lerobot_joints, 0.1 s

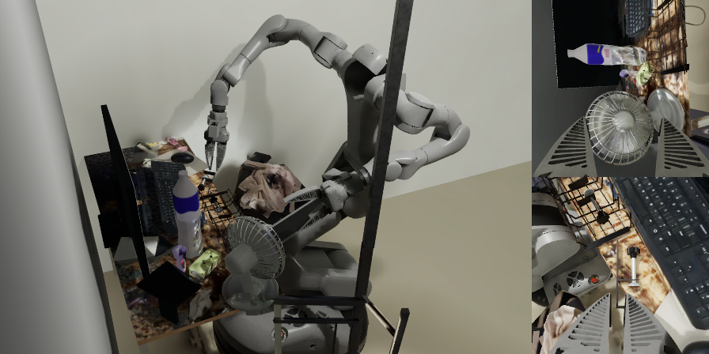R joints 43 -78 -157 -106 46 -28 35, 471 -355 53, 20 25 -95, 89 -45 7, 22. L joints 152 -17 -15 -165 83 -22 -26, 369 258 229, 94 -1 -34, -34 5 -94, 119. Camera 881 1421 1241, -28 -78 -56, -94 34 0
{"right_j1.pos": 43.3, "right_j2.pos": -77.5, "right_j3.pos": -156.6, "right_j4.pos": -105.9, "right_j5.pos": 45.8, "right_j6.pos": -27.7, "right_j7.pos": 34.5, "right_grip.pos": 19, "left_j1.pos": 152.1, "left_j2.pos": -16.6, "left_j3.pos": -14.8, "left_j4.pos": -164.7, "left_j5.pos": 82.6, "left_j6.pos": -21.5, "left_j7.pos": -25.5, "left_grip.pos": 99}

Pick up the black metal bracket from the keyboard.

{"right_j1.pos": 39.8, "right_j2.pos": -75.7, "right_j3.pos": -155.5, "right_j4.pos": -104.9, "right_j5.pos": 47.2, "right_j6.pos": -26.4, "right_j7.pos": 32.6, "right_grip.pos": 19, "left_j1.pos": 152.1, "left_j2.pos": -16.6, "left_j3.pos": -14.8, "left_j4.pos": -164.7, "left_j5.pos": 82.6, "left_j6.pos": -21.5, "left_j7.pos": -25.5, "left_grip.pos": 99}
